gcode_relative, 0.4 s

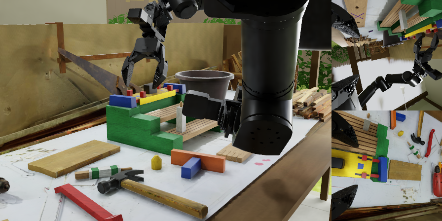R 491 72 144, -6 47 -88, 99 12 0, 92. L 135 117 188, 49 -87 9, -21 -2 98, 92. Camera -233 945 351, 56 -79 -23, -81 -58 0

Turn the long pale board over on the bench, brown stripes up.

T1 G91 G1 X-0.2 Y1.2 Z11.7 A0.0 B0.0 C0.0 S92.4
T2 G91 G1 X0.0 Y0.0 Z0.0 A0.0 B0.0 C0.0 S92.4
